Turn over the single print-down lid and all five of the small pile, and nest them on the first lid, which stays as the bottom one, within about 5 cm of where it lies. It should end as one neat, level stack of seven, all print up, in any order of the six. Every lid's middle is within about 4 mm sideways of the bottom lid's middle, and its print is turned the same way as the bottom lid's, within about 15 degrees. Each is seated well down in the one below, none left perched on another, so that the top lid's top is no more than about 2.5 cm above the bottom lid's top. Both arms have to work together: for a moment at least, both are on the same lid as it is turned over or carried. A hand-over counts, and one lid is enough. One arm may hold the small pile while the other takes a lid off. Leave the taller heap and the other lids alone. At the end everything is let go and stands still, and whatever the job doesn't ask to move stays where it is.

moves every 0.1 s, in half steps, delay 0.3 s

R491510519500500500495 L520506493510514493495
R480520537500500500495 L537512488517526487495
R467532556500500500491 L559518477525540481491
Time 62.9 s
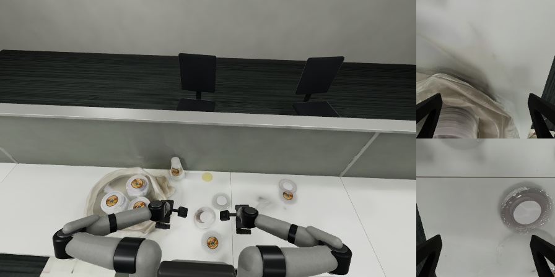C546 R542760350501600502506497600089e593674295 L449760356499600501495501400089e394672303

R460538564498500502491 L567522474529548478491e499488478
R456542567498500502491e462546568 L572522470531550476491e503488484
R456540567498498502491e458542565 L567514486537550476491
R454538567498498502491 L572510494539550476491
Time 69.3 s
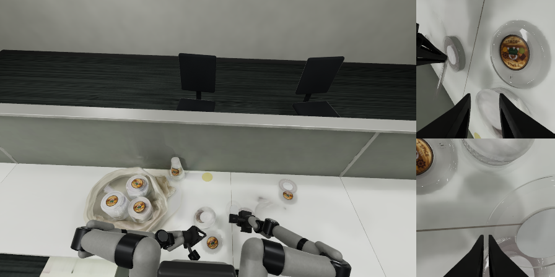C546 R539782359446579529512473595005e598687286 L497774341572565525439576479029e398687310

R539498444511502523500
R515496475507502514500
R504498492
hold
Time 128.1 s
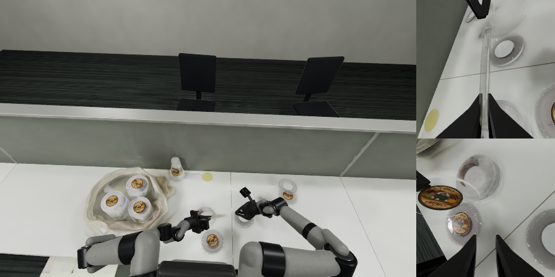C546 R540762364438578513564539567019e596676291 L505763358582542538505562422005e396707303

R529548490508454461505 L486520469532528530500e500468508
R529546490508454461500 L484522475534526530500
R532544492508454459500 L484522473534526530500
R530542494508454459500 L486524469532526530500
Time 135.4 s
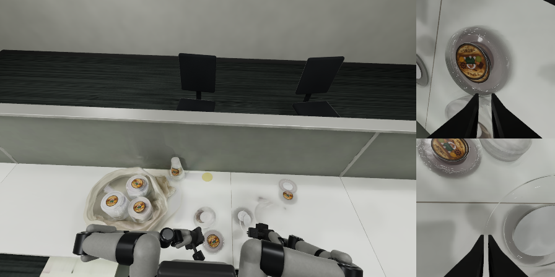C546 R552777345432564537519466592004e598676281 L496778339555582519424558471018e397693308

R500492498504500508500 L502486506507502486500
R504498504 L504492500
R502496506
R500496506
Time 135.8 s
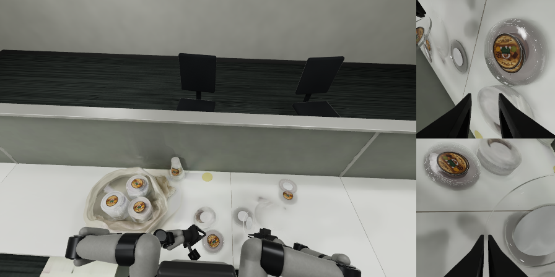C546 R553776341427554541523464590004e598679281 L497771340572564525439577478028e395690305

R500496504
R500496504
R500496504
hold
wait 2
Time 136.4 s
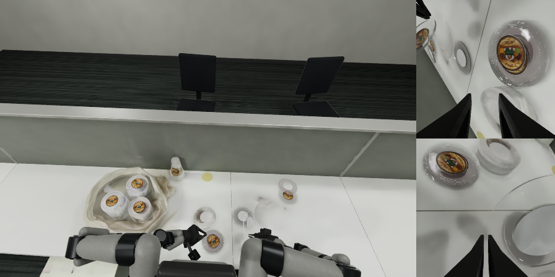C546 R553776342427554541523463590004e598679281 L497771340573564525439577479028e395689305

R489496511510498493500 L501484518490488505500
R477492521519496487500 L502470536479476509500
R464486530527494480500 L505450552469464514500
R456482539531492476500 L500444564465458516500
R450482539533492474500 L504440560463456514500
R452482541533492474500 L502444560461456516500e524470541
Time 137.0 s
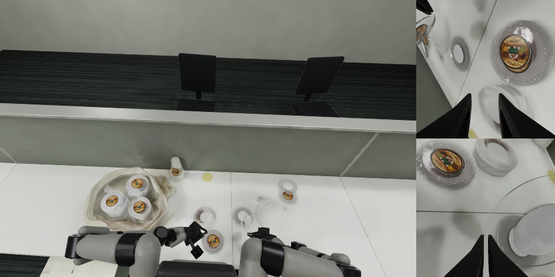C546 R550775346430555546518451586004e598678281 L498766346565572525440569459028e395687307

R452482539533490474500 L509442554461460514500e533468552
R452482539535490474500 L510436562463460516500
R450480539535492476500 L506440564463458516500
R450480537533492476500 L509444554461458514500
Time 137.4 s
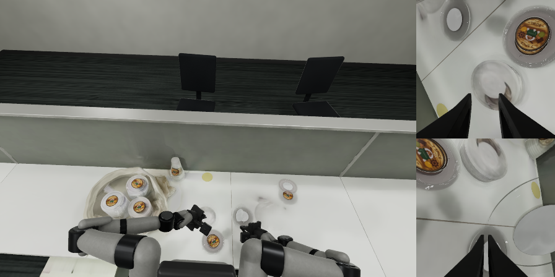C546 R542772352438557553504434575004e597678282 L497756357550584522450549428028e398683311

R450480539533492476500 L509446552459458514500
R450478539533492474500 L511442553459458514500e572472564
R448478539533492474500e499538512 L513442553459458514500e582462559
R448478537533490476500e497544514 L515438553461460514500
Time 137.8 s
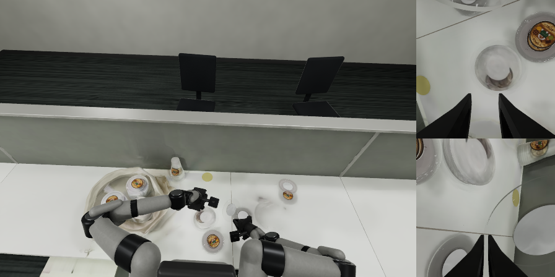C546 R533769361446554564484418555004e597682285 L497743372532594509476518404028e409679325

R452488533531492476500 L517444547461460514500
R451494527529492476500 L517450543461458514500
R448486533533492476500 L520470529461458514500
R452484537533492474500 L523488517461458514500
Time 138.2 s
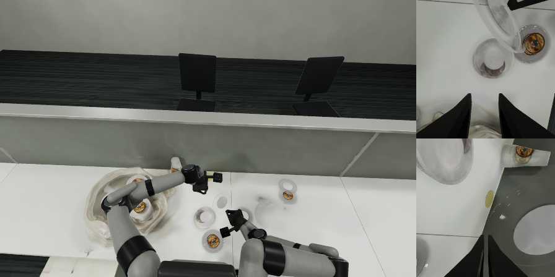C546 R524764370451547574465412532004e596689289 L497733384521597490507488401028e425672335

R464490530525494479500 L522516495469468512500
R474488528519496485500 L519532483477478509500e566492504
R489494515512500491500 L513522483486490503500e536492500
R496498504 L504508496496496500500
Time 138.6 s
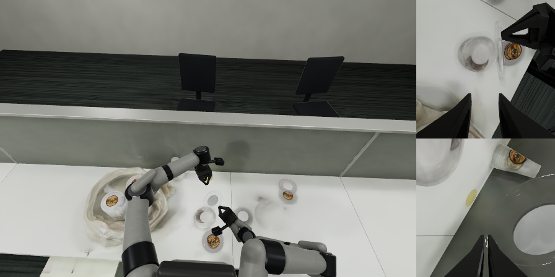C546 R514761376454539580449415512004e593695294 L500729389518594471537467413028e443665339

L508494498
L506496498
L506498498
L504498498
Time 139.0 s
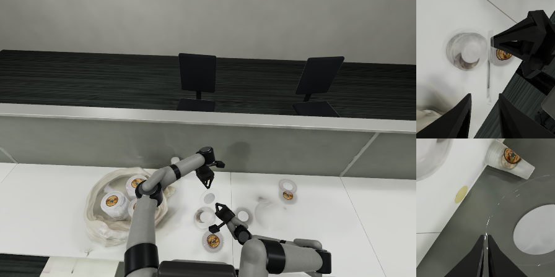C546 R512761377455536581447416508004e592697296 L500733387516593466542463417028e449665340

L504498498
hold
hold
hold
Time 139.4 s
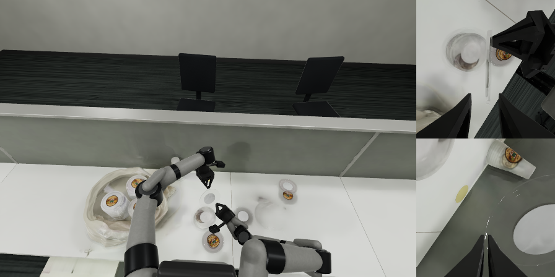C546 R513761378455536582446416508004e592697296 L501733387517593466542462417028e449665340

L503518488
L507538478
L508552469498500500495
L502558474496498502495e490532507
L501544482498498502491e498520504
L501532490500498502494
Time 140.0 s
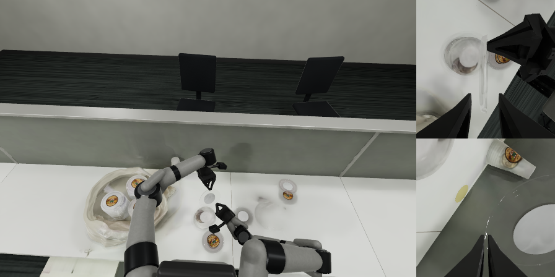C546 R513761378455536582446416508004e592697296 L503738384517593467540463416026e448668340

L502520492500500500491
L501512490498500500492
L500502496498500500493
L500502498498500500495
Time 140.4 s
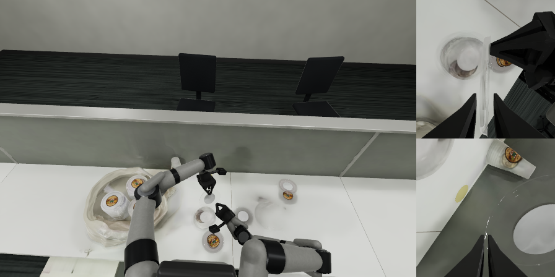C546 R513761378455536582446416508004e592697296 L503744381517593467542462417015e447672341

L498502498498500502495
L500500498500500502495
L500498500500500500495
L500502498500500500495
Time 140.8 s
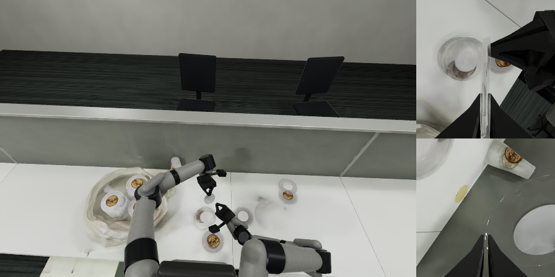C546 R513761378455536582446416507004e592697296 L503745381518592466542462418005e446673341

L500502498500500500506
R500500498498500500514
R500500498498500500512
R509490479500498500507 Le508484496
R518480463 Le510480495
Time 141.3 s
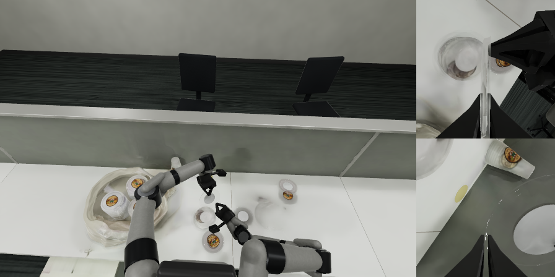C546 R513761378455536582446416507006e592697296 L503745381517593467542462417005e446672341

R533482450494504500500 L493506514504504500500
R543482451490508501500 L483516525508506498500
R548500465476518501500 L482526501522520493500
R555520479462528500500 L486532475533534488500
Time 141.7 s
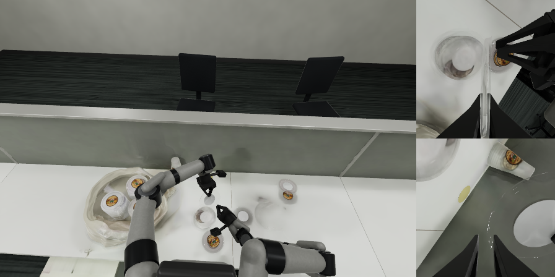C546 R516759371456539581446417510015e594693292 L503745381518592466541462417005e445671341

R553532487454534499500 L491538450533540484500e404512476
R552534493452536499500 L487538451537540484500e412504469
R554536497450538499506 L487538447537540484500
R550534497450536501506 L489538447537542484500
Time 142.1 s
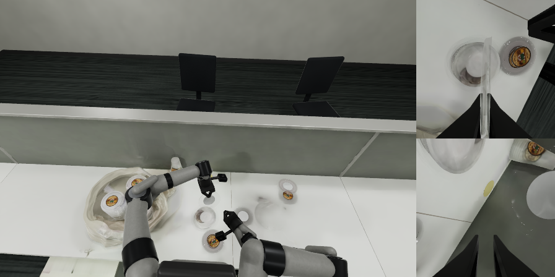C546 R526763365469558575450423539015e596685288 L503749379519597483517480404005e434673338

R548536493450536501506e493482520 L489538451539540484500
R548536493450536501500e492486527 L491536450539540484500
R548534499450536499500 L491534448539540484500
R546534501452536501500 L491534448537540484500
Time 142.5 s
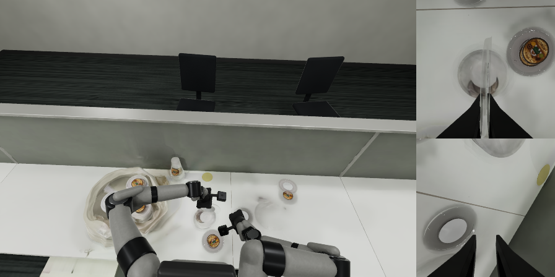C546 R538772364488583555466445576021e596683289 L502756368528596505484510402005e420674331

R546538497450536501500 L493534448537540482500
R546542491448536501500 L493532448539542482500
R534532494460528500505 L493534444537542484500
R522522495470522502505 L495532446537540484500
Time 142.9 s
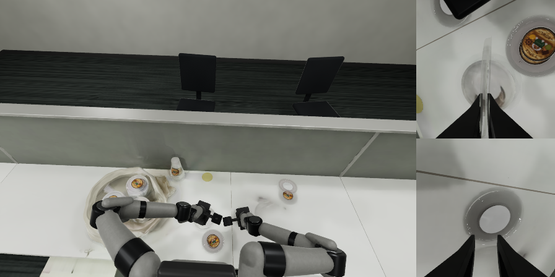C546 R547779363498596527486473595022e594683293 L502761359541589520460537416005e412674325

R506512496484510503500 L495532450537540482500
L489538449537542484500
R494502498 L491534454527534488500
R496500498 L494526464517524491500e487532491
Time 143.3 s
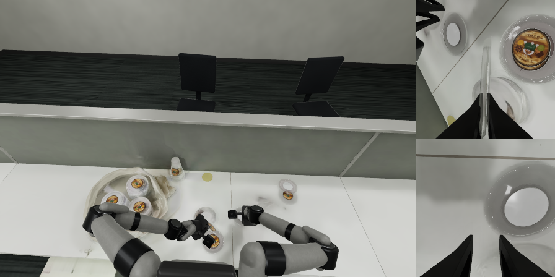C546 R555785362501600501505499600027e593686299 L502767347561573530442567453005e409675321

R496502498 L493514482508512494500e483524487
R498502498 L486514493
L486510497494496500500
L488510497
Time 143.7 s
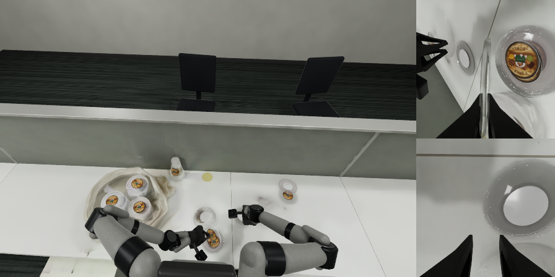C546 R555785362501600501505499600027e593687299 L504771340572563529441578478005e409679321

L488508497
L488508497
L490508497
L492506500
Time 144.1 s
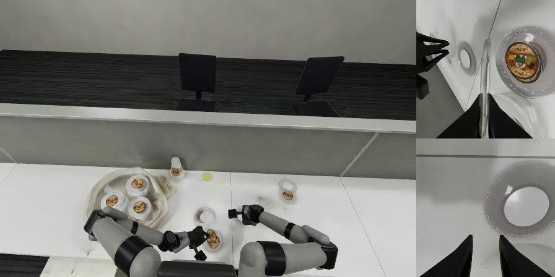C546 R554785362500600500505500600027e593687299 L503771340572563529441577478005e408681321

L496502500
hold
hold
hold
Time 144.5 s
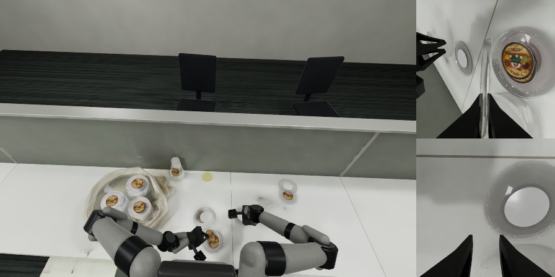C546 R554785362500600500505500600027e593687299 L502772340571564528441577476005e408681320

hold
R496524500 L506520500
R492548502 L510540497
R488560501 L510534497
R488556505 L512514493e492530492
R494540504502500498496 L504504500502502500514e483522487
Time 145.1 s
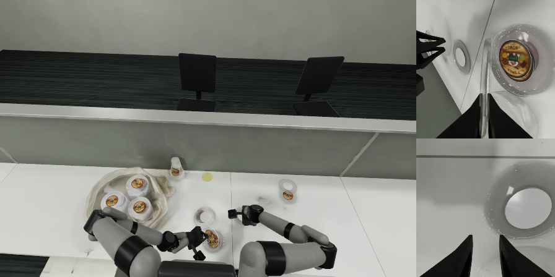C546 R554789362500600499506501600027e592690300 L501777340570565529440576475005e408682321

R498526506 L498506496500500500509
R500516508 L489516491500500500514
R504516508 L485524489502502500509
R504510506504500498495 L469538486500502504510
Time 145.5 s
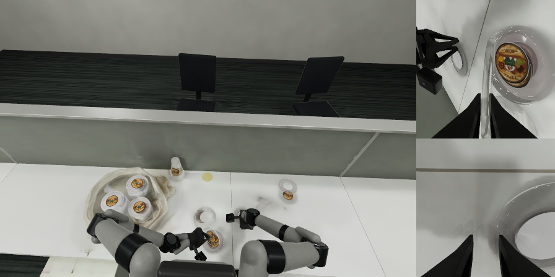C546 R552798361499600498506502600023e590696302 L502778340571564529441577475015e408687321

R504508500502500498495 L461546482498500504505e481524479
R504508494500500500491 L465544484498500506500e481526477
R504508494500500500492 L469546484496500508500
R504508492500500498493 L463532484491502523495
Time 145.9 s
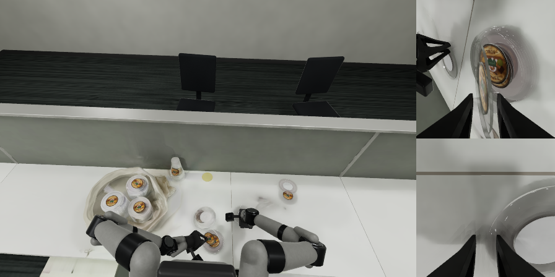C546 R552799363500600500506500600018e589698303 L497784337570565528439576476026e406689319

R504506492498500498495 L453520483486502537495
R502506492498500498495 L461518486483500547491
R504508492500500498495 L469530490479500555491
R504508492 L490518499490502533491
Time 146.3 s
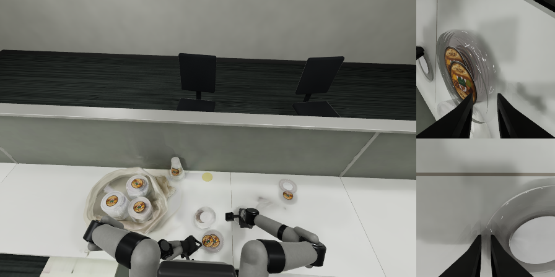C546 R552799364499600501506499600006e589698303 L489792334560577523429564471022e405690317

R503508490 L508498502498502506493e502506502
R503508490 L504498502500500500495e494506494
R503508490498500498506 L502500500500500500495
R503506490 L506498500502502500496
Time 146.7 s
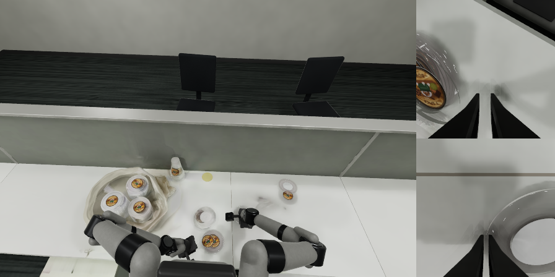C546 R552799364500600501506499600005e589698303 L484796332539591515416542466007e406687319

R504506492 L506498500
R504506492 L504498500
R504506492
R504506492 L502500502500500500506
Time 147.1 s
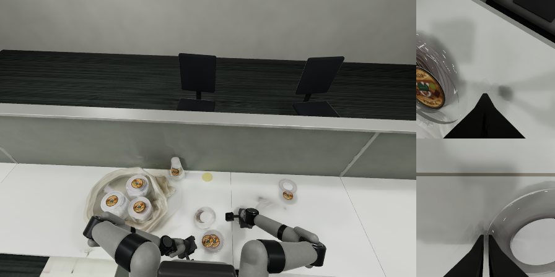C546 R552799364500600501506499600005e589698303 L484796332539591515416542466000e406687318

R504506492
R504506492
R504506492
R504498492 L499512514493500518500
